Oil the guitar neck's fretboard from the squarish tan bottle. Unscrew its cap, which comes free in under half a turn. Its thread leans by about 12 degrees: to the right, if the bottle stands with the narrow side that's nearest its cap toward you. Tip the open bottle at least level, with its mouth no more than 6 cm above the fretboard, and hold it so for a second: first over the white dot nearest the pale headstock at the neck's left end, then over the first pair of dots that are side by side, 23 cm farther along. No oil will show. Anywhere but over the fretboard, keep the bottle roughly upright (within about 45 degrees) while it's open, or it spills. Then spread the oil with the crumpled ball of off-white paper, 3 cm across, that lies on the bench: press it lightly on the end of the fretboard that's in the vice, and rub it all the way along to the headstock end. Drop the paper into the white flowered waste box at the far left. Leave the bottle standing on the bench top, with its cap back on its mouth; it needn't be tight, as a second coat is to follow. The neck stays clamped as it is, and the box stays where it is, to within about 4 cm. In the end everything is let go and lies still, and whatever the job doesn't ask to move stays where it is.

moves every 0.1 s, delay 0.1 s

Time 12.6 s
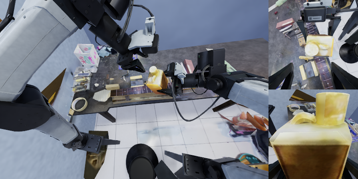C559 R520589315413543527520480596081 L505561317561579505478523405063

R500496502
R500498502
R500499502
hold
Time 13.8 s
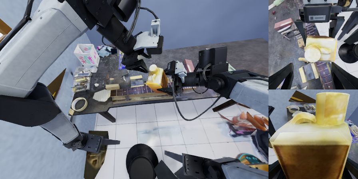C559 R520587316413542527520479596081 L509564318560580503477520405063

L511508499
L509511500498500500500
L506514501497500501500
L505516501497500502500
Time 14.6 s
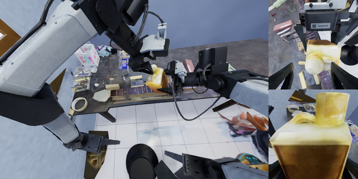C559 R520587316414542528520479596081 L513566318561579502477521405063

L501511499
L500510500
L500509500
L500510500
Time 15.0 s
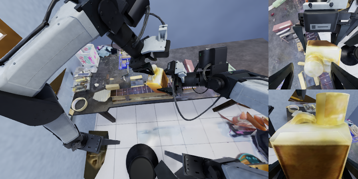C559 R520587316414542528520479596081 L514567318561579502477520405063

L500507499
L500504500
hold
hold
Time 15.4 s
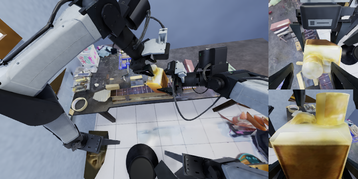C559 R520587316414542528520479596081 L514569318560580501477518404063

hold
L500501501
L499502501
L499502501
hold
L499499501501500499460
L499499501501500499460
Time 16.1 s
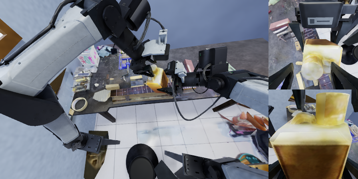C559 R520587316414542528520479596081 L514570318560580501477518404053

L498498500501500500474
L498497500501500500485
L498496500500500500485
L498496500500500499485
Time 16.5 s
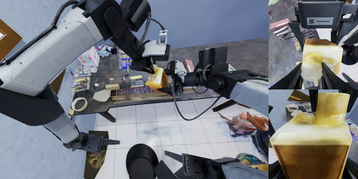C559 R520587316414543528521479595081 L515571319560580501477518404032

L498496500493490499490
L498497500485480499490
L499497499473465499490
L498497500464454499490
L499497500458446499490
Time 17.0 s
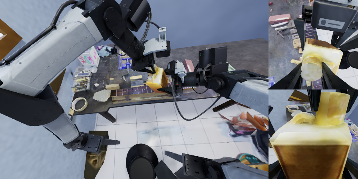C559 R520587316414542528521479596081 L515570319560580501496504400032

L499497500455443498490
L499496500454441498490
L498496500454440498490
L498496500459447498490
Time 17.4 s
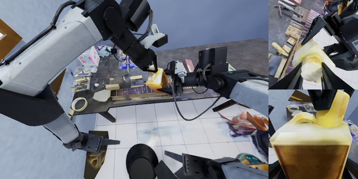C559 R520587316414542528520479596081 L515570319560580500547465419032

L498496500464454499490
L497493500476469499490
L495491500486481499490
L493487500493490499490
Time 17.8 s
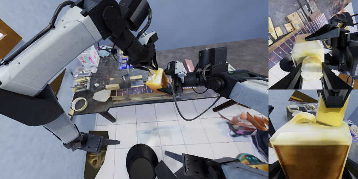C559 R520587316414542527520479596081 L514570319560580500573446459032

L491483500496495498490
R502501502 L490481500498497498490
R503502503 L491480501
R503502503 L494484501
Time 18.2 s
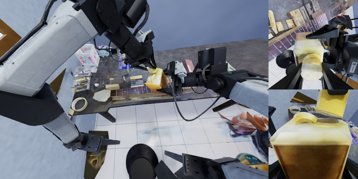C559 R519587315413541526518478596081 L511567318559581500576445466032

R503502502 L499488503501500497490
R502502502 L500492503501500497490
R502501501 L500493504
L500494504
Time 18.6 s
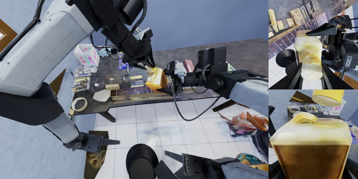C559 R519587315413542527519478596081 L510565317559581499576444467032

L500494504
L500494503
L501495502
L501497501
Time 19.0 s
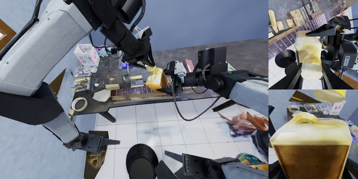C559 R519587316413542527519478596081 L510564318560580500576443467032

hold
hold
hold
R490501498496501502490 L493493501
R481502496493501504490 L485486502501498500490
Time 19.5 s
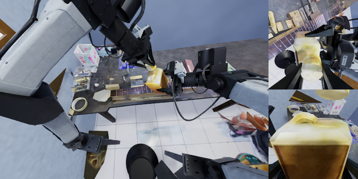C559 R520587316413542527520479596081 L510563318561579500575443467032

R470504493488503507490 L474483507501495500490
R461510487482503508490 L467484510501492499490
R465517485478503507490 L467484508502492499490
R466522485475504507490 L464481505503492498490
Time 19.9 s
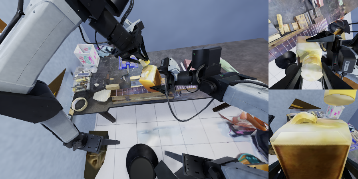C559 R510583315411536527522484596081 L503559323561579505577443471032

R464522487475505507490 L461484504501491499490
R468523487476505505490 L466492504500492500490
R466523487475506505490 L473496503499493501490
R464522489475507506490 L478498500499495501490
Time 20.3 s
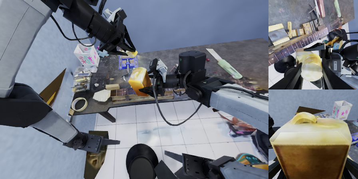C559 R500584313408532523524501597081 L492553327562577514578441477032

R469522490477506504490 L483499499499496501490
R468523490475506504490 L489500496
R465520491476507505490 L494501493
R470518492480506505490 L495503493
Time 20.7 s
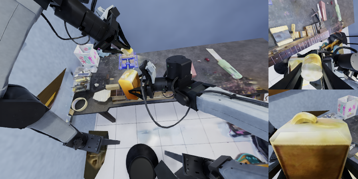C559 R488585310406527520527522594081 L488552329562577517578441480032

R473522491477506503490 L496503493
R475524493475507502490 L496503493
R482532492472506499490 L496503494
R489535492473504497490 L497502495
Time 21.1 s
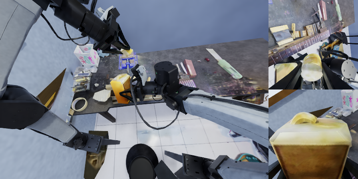C559 R480588308405526518528540587081 L487552328562577517578441480032

R496525496481504497490 L498501497
R497521495482502497490 L499501498
R497518493480501496490
R497514492477500496490
